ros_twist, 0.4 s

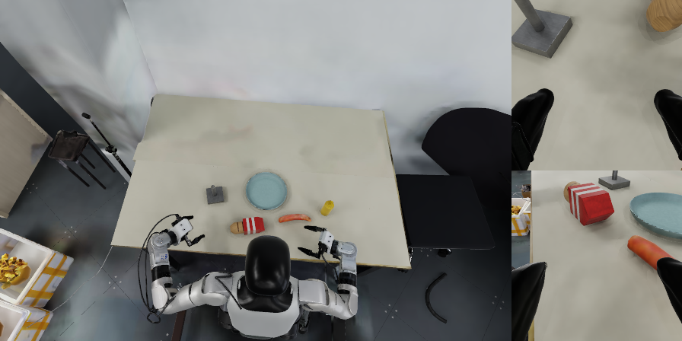R 218 -149 72, 28 94 -22, 96 -28 2, 82. L 232 273 68, 57 -61 -55, -78 -61 -14, 75. Camera -95 42 1193, 47 1 -88, 7 -100 2

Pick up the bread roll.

right_twist: {linear: {x: 0.000, y: 0.000, z: 0.000}, angular: {x: 0.00, y: 0.00, z: 0.00}}
right_gripper: {position: 0.082}
left_twist: {linear: {x: 0.010, y: -0.117, z: 0.017}, angular: {x: -0.04, y: 0.13, z: -0.39}}
left_gripper: {position: 0.070}
